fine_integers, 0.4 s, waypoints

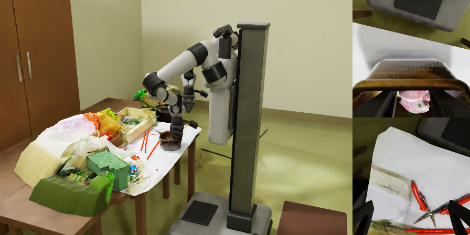R 249 -250 137, 0 0 -100, -36 93 0, 89. L 222 -2 46, 0 1 -100, -27 96 1, 38. Camera -436 1681 831, 34 -87 -34, -93 -37 0
24860,-25030,13727,-5749,30854,52,8932,22232,-186,4596,-4220,31104,180,3760

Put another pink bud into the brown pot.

24856,-25018,13725,-5745,30861,72,8994,22669,25,8874,-4215,31027,-19,3840
